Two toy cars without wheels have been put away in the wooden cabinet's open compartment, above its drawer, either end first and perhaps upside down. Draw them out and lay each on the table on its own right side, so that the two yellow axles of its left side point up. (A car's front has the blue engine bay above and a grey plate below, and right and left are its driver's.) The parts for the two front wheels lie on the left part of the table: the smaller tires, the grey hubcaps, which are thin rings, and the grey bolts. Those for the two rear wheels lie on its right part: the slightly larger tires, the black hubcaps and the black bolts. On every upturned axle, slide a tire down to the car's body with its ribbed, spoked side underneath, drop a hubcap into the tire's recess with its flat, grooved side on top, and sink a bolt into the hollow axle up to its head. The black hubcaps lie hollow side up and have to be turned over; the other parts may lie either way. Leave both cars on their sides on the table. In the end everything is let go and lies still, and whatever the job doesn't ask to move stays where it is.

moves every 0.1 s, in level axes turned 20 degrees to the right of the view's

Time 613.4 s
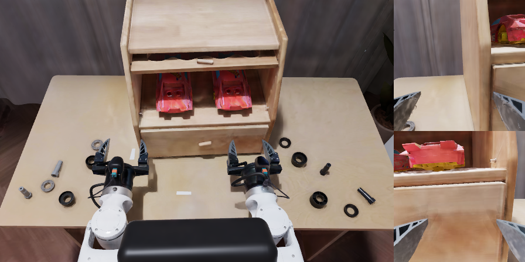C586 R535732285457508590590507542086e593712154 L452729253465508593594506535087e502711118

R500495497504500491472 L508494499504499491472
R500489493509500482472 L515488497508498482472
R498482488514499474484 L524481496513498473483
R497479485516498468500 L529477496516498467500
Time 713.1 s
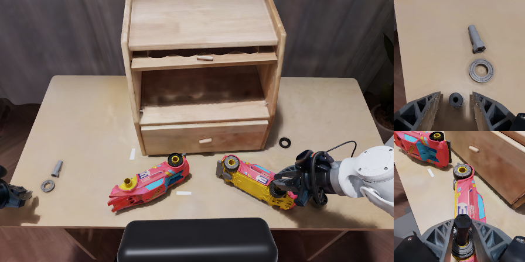C586 R561723257433574512518501598020e655644196 L394752201500585552600500500037e426646115

R501502500501501506490
R503501499503501512490
R509504498502501514490
R509504498502501515490
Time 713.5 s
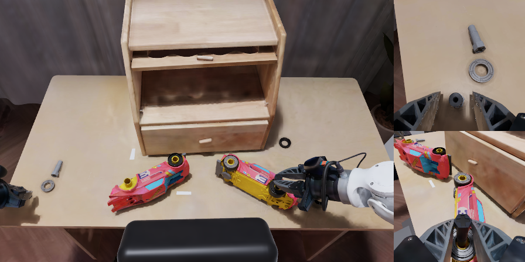C586 R561723257421560515518499598020e656643194 L394752201500585552600500500037e426646115

R507504499500501509490
R507506499500501507490
R505503499502500511490
R506506498501500509490
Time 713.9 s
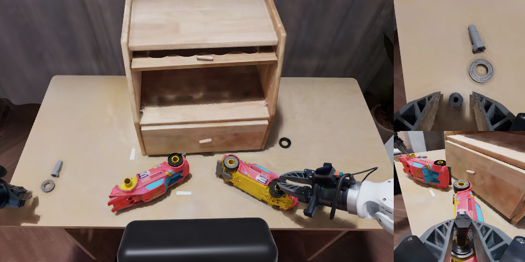C586 R563724256413547516518499598020e656643194 L394752201500585552600500500037e426646115

R504508499499500504490
R501508499
R501506499
R501506500
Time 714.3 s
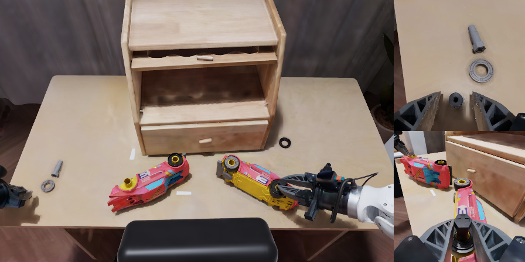C586 R564727256412545516518501598020e655644196 L394752201500585552600500500037e426646115

R500507500
R500506500
R500506500
R501507500
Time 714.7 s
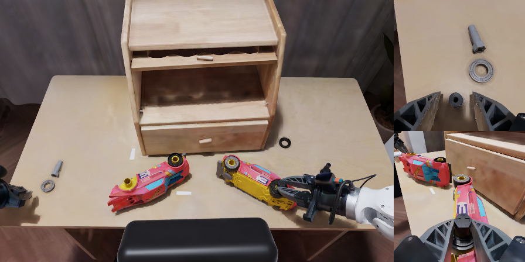C586 R564729256412545516518501598020e655645198 L394752201500585552600500500037e426646115

R500505500
R500502500
hold
hold
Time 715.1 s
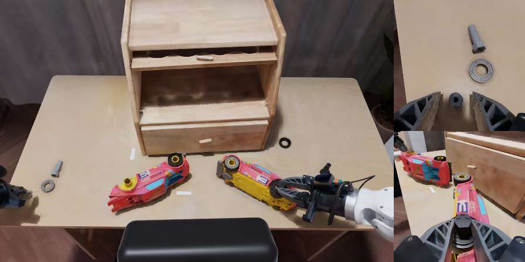C586 R564730256412545516518501598020e654645198 L394752201500585552600500500037e426646115

R501500500500500500514 L500500500500499500464
R501500500500500500513 L500500500500500500464
R500500500500500500510 L500501500500500500478
L499501500500500500487
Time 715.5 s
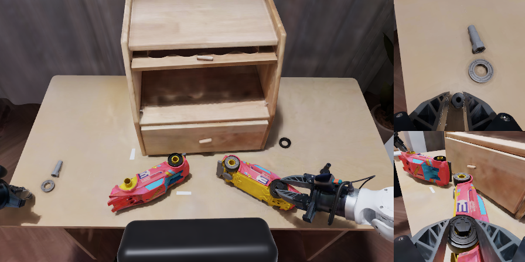C586 R564730256412545516518501598031e654645198 L394752201500585552600500500014e426645115

L499501500500500500487
L500500500500500500487
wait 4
R500490500500500500508 L500491500
R500481500500500500508 L500482500
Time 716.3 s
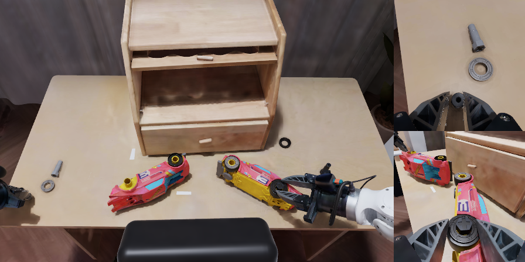C586 R564729256413546515518501598036e655644197 L394750200500586552600500501014e426645114

R493470500497501504500 L507472505502500498490
R487465499493502507500 L516468509503499494490
R476467497487504513500 L531469515506498488490
R468470495481506518500 L541471519509498484490
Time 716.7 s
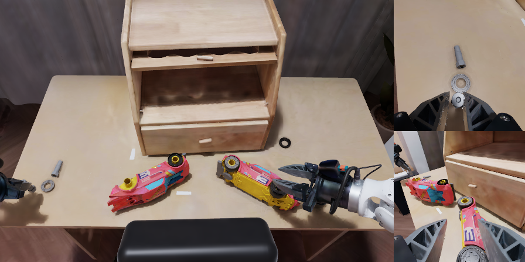C586 R558716255407535514522520596038e655644195 L403739204509582557599487503014e428641110

R462476491477505520500 L550475521510498481490
R460478490475505522500 L553477522510497480490
R459479490474505522500 L556478522510497480490
R460480489474506522500 L556477521511497479490
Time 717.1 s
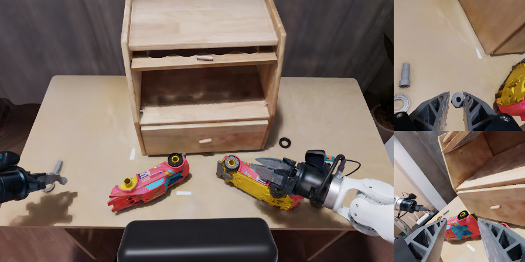C586 R541706253402509516518559579038e652647204 L425729213528566569591458504014e429640108

R460479489475506523500 L556477521511497479490
R459480487474505523500 L555478520510497479490
R464482489477504519500 L557479521510498479490
R469484490480503517500 L557479521510498479490
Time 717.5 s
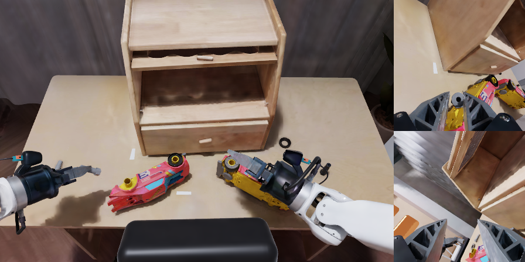C586 R526697250404486525501586552038e646652213 L447720222541544580573432499014e428641110

R478488493486503513500e489517511 L558479520510497478490
R483492494491502508500e493514505 L557478520510497478490
R492496498495501504500 L558478520510498479490
R497497499 L557478520510498479490
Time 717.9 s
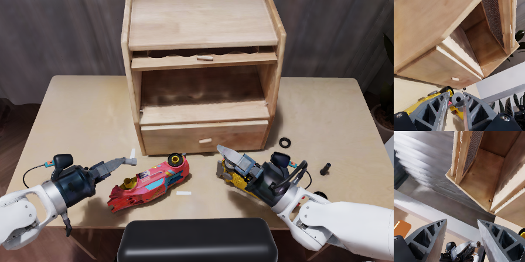C586 R521695248407479530493591542038e643657216 L470711231547517587549413491014e426648117

L557478519510498478490
L556478519510497478490
L556478520510497478490e505546527
L556478520510498478490e512554527
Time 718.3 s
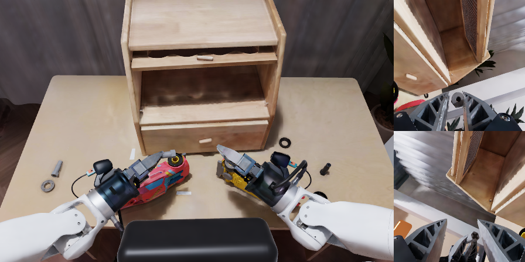C586 R521695248407479529493591541038e643657216 L493702239544490589520404479014e426663129

L546477519510497481490
L539481517509497484490
L528488512506498489490
L519492509504499492490
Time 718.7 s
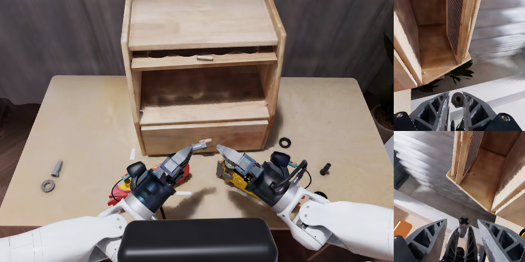C586 R521695248407479529493591541038e643657216 L509695245537472588501405469014e432679138

L506495505502499496490
L501498502
L498499501
hold
L498499501
L498499501
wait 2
R496500500
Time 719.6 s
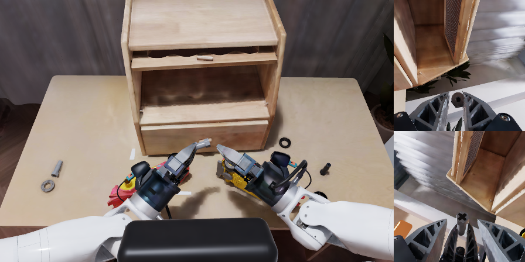C586 R521694248407479529493591541038e643657217 L510695246536470588499405468014e433681140

R492500500
R488500501
R486499503
R486499503
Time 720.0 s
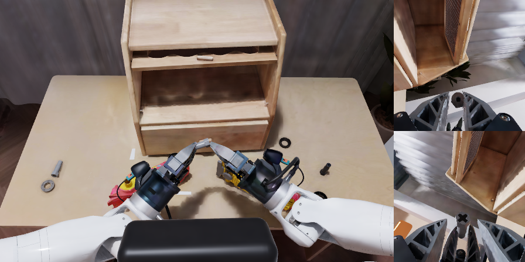C586 R516694248407479529492591541038e640659219 L509695246536470588499405468014e433681140

R488499502
R492499502
R494499502
R497500502
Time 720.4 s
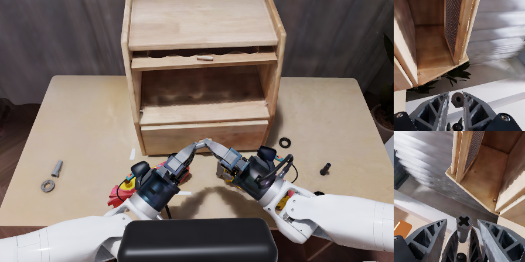C586 R513694248407479529492591541038e638660221 L509695246536470588499405468014e433681140

hold
hold
hold
hold
R500501500500501500462
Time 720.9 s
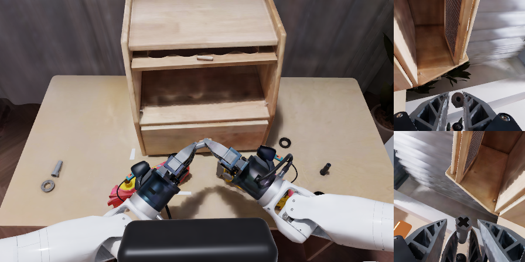C586 R513694249407479530493591542031e638660221 L509695246536470588499405468014e433681140

R500501500500501500462
R500501499500500500477
R500501499500500500482
R500500499500500500482
R500500499500500500482
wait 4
L500500500500500500540
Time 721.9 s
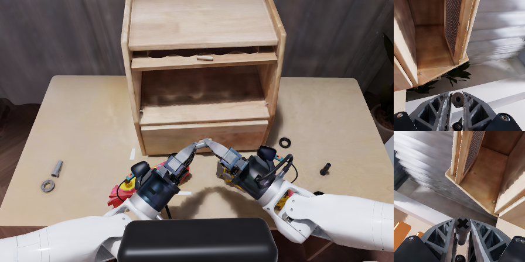C586 R513694249407479530493591542019e638660221 L509695246536470588499405468018e433681140

L500500500500500500540
L500500500500500500535
L500500500500500500515
hold
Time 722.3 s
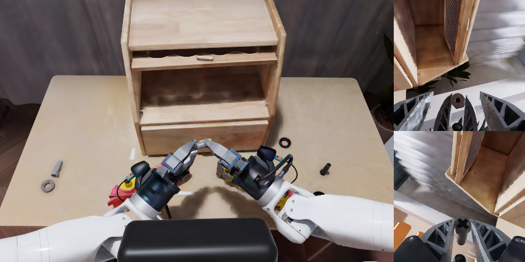C586 R513694249407479530493591542019e638660221 L509695246536470588499405468055e433681139

hold
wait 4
R506499504 L493502494
R511498508501499499490 L485504489
R516502512505498492490 L474510484497500504500
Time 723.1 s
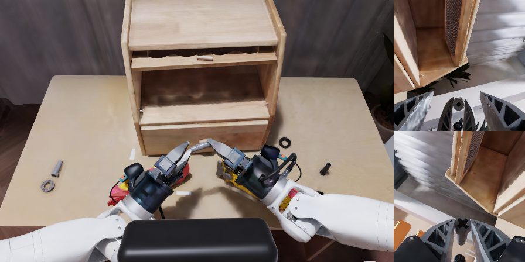C586 R515694250406481528495590543019e640658219 L504696243536471589500405469055e431677136

R519505514509496486490 L466513480496501508500
R519508514512495481490 L457519480493503515500
R518510514515494478490 L452524482490504520500
R517510513515494478490 L447526484489504524500
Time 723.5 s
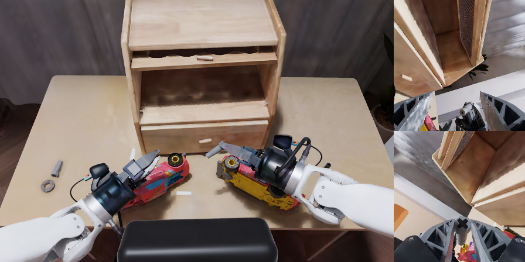C586 R523699254402506518515580558019e646651213 L486705236545491589522405479055e426661125

R516509514515494478490 L445529483488504526500
R516509513515493478490 L442529484488503527500
R516508513516493478490 L442528484488504527500
R516508513515493478490 L443527485488504526500
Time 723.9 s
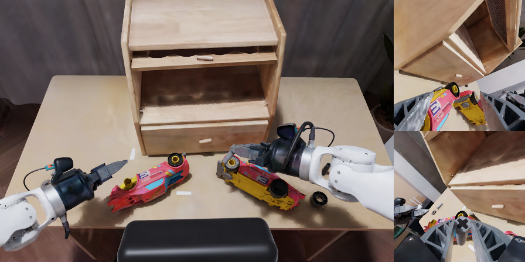C586 R530706258407536512532557576019e649647210 L463717228548526584556418493055e426648116

R515508512515493478490 L442527485488503526500
R514508512515493479490 L442527485488504526500
R514509511515493478490 L441527485488504527500
R510510508515492478490 L440527485488503527500
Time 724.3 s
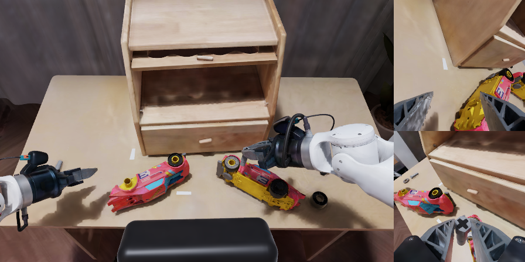C586 R536711262421560513538531587019e649646210 L442728222538553575581441501055e427643113

R506511505514492479490 L441527484488503526500
R502512503512493482490 L441527484488504526500
R499511501511494484490 L443527485487504526500
R498510500507496490490e493507509 L450524488489503523500
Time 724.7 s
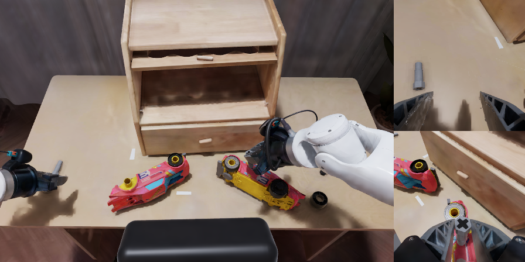C586 R539717264440578519533502594019e645646216 L415741214513579560598481503055e426644114

R497509498503498496490e496508504 L457520490491503519500
R500507499 L470515491493503514500
L480510495496502509500
L491505498498501504500
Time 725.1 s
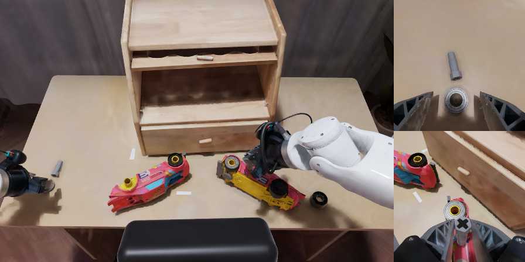C586 R538719264442579520533500595019e644648217 L403746211500585553600499501055e426646116

L498503499
hold
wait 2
R498500500 L501504500
R496500500 L501507500
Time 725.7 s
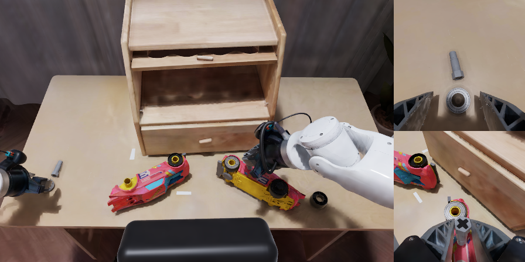C586 R538719263442579520532500595019e644648217 L403747212500585552600500500055e426647117

R495500501 L501509500
R496500501 L500508499
R497500501 L500508499
R498500502 L500509499
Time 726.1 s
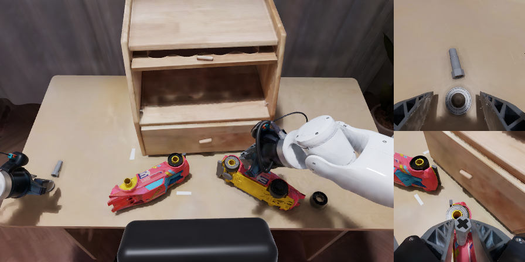C586 R536719263442579520532500595019e643648219 L403750212500585552600500500055e425648118

R498501502 L501509499
R498501502 L501508499
R497500501 L501508499
R498500501 L501509499
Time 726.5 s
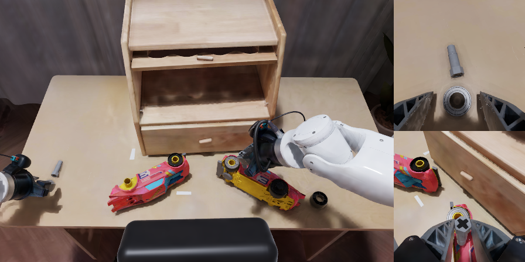C586 R535719263442579520532500595019e642648220 L403753212500585553600500500055e425649119

R499500502 L500507499
R498501502 L500507499
R497501502 L500507499
R496500502 L501509499
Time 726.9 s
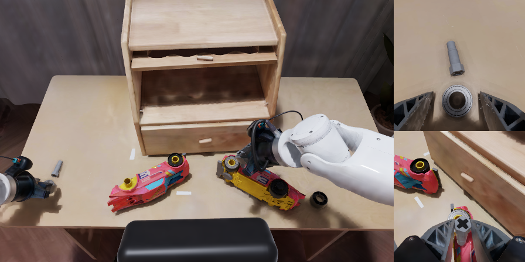C586 R533719263442579520532500595019e641649221 L403755212500585552600500500055e425651120

R496500502 L501509499
R498500502 L501506499
R497501502 L500504499
R495501502 L500504499
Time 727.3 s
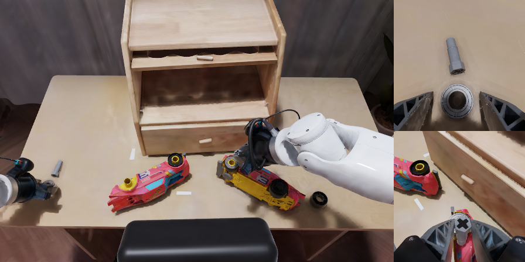C586 R532719264442579520532500595019e640649222 L403757212500585552600500501055e425652121

R495501501 L501505499
R495500502 L501503499
R494500502
R495500502
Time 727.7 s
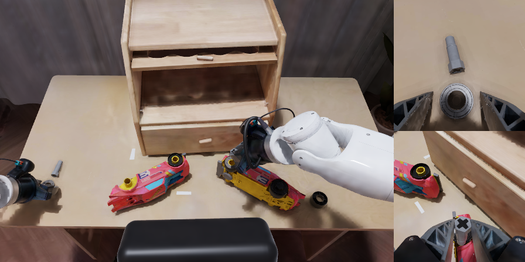C586 R529719264442579520532500595019e638649224 L403758212500585552600500500055e425652121

R495501502
R495501502
R495501502
R496502502
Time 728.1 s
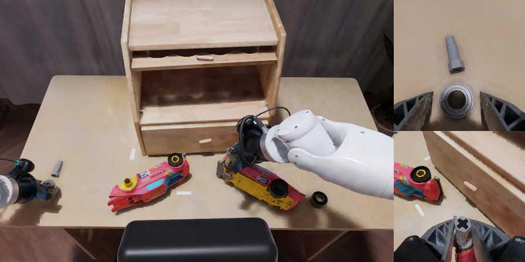C586 R527719264442579520532500595019e636650225 L403758212500585552600500500055e425652121

R496504503
R497505503
R499505502
R500506501
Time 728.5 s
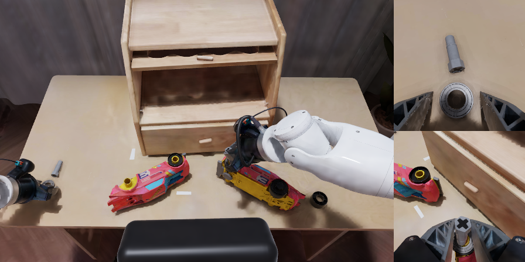C586 R525720264442579520532500595019e635650227 L403758212500585552600500500055e425652121

R501506501e498496502
R501505502e498496502
R501505502
R499504502
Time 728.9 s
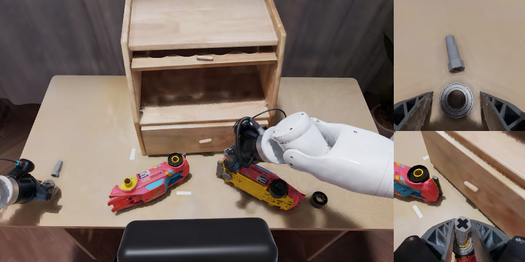C586 R525722265442579520532500595019e635650227 L403758212500585552600500500055e425652121

R499504501
R502503500501500506490
R505502500503500511490
R510505497503500513490
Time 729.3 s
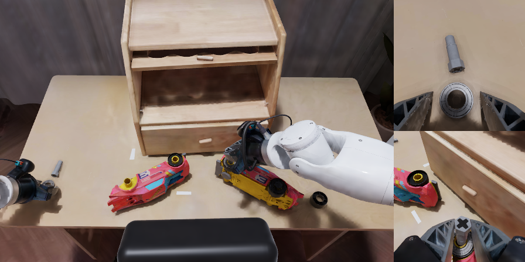C586 R525722265433571523532500595019e638650224 L403758212500585552600500500055e425652121

R508505496504500514490
R507505497502501508490
R507506496501501507490
R506503497503500511490
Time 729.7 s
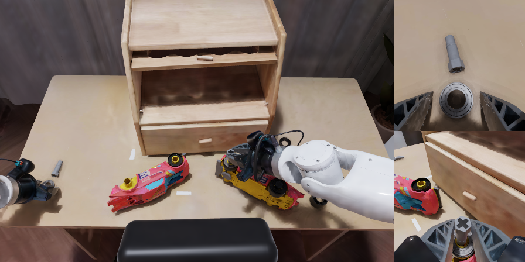C586 R527722264423558526532500595019e642651219 L403758212500585552600500500055e425652121

R508507497502500509490
R506509499501501503490
R503510501
R502508501
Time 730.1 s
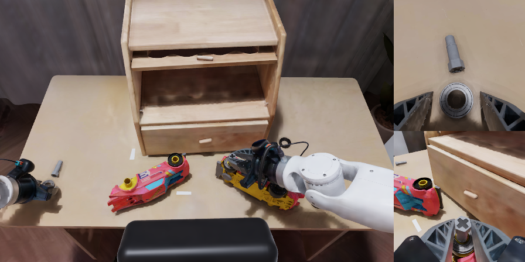C586 R528725263420553527532500595019e643652217 L403758212500585552600500500055e425652121

R502508501
R502508501
R501508501
R501508501
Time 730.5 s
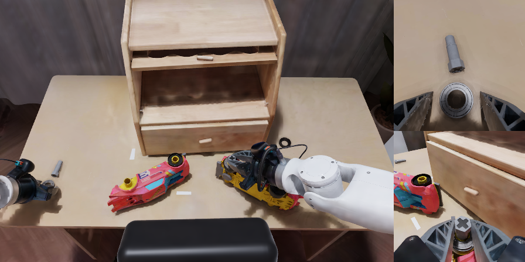C586 R528728263420553527532500595019e643653218 L403758212500585552600500500055e425652121

R501508501
R502506501
R502503501
R501501502
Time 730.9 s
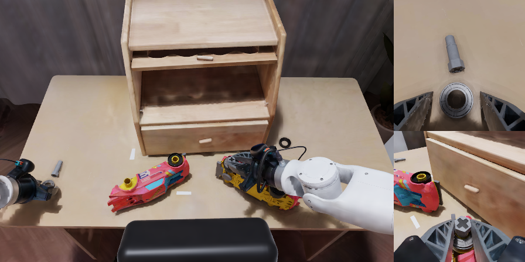C586 R528729263420553527532500595019e642653218 L403758212500585552600500500055e425652121

R501501502
R501501501
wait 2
R501500501500500500514 L500500500500500500460
R501500501500500500513 L500500500500500500460
R500500500500500500510 L500500500500500500460
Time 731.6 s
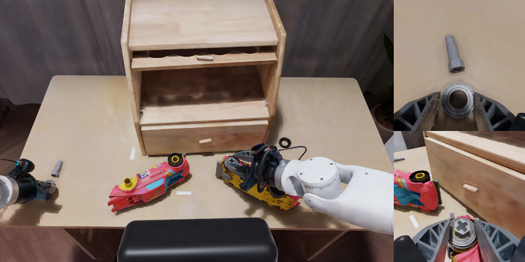C586 R529729264420553527532500595030e642653218 L403758212500585552600500500037e425652121

L500500500500500500464
L500500500500500500464
L500500500500500500464
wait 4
R500491500500500500535 L500491500
